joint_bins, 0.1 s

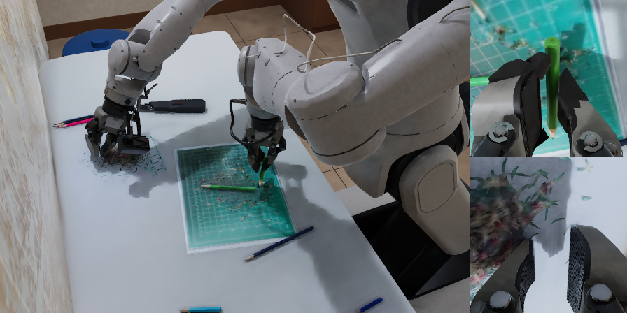R joints -36 -49 21 -70 -99 -36 22, 548 -273 16, 50 9 -86, 85 15 50, 20. L joints 14 -88 19 -95 33 -21 -70, 221 -51 55, 0 0 -100, -85 52 0, 4. Camera 585 687 814, -28 -69 -67, -93 37 0

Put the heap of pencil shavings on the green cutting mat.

123 135 129 117 130 130 132 43 127 136 130 121 130 128 130 0
